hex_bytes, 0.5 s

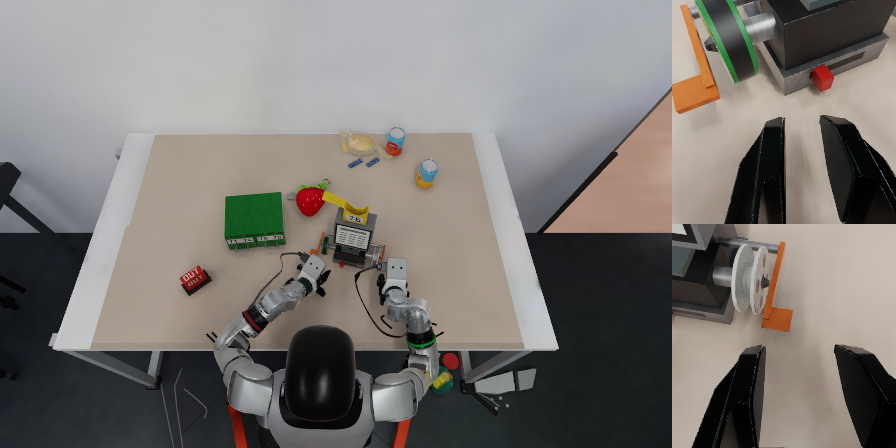R 170 1018 434, 4 66 75, 100 0 -6, 39. L -9 1062 472, 51 52 68, 79 1 -61, 19. Camera 1107, 2 86 51, 100 -2 0

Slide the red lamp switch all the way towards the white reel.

80380B8047F680A7F284E7CB89389573A7E6862C15
